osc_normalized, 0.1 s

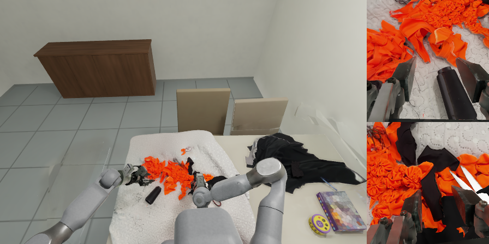R 488 -35 64, 65 1 -76, 2 -100 0, 40. L 476 250 159, 39 -55 -74, -82 -57 -1, 49. Camera -57 47 1202, 69 0 -72, -3 -100 -2

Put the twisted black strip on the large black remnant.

[0.002, 0.006, -0.016, -0.010, 0.012, 0.012, 0.06, 0.000, 0.000, 0.000, 0.000, 0.000, 0.000, -0.13]
